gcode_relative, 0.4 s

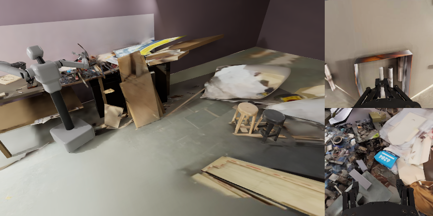R 359 -543 144, 72 40 -57, 48 -88 -1, 72. L 326 132 43, 0 1 -100, 35 94 1, 7. Camera -2399 723 1097, 49 -66 -57, -80 -60 0

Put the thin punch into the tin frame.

T1 G91 G1 X0.0 Y0.0 Z0.0 A0.0 B0.0 C0.0 S72.4
T2 G91 G1 X-1.2 Y1.3 Z-20.1 A0.0 B-0.1 C0.1 S0.0
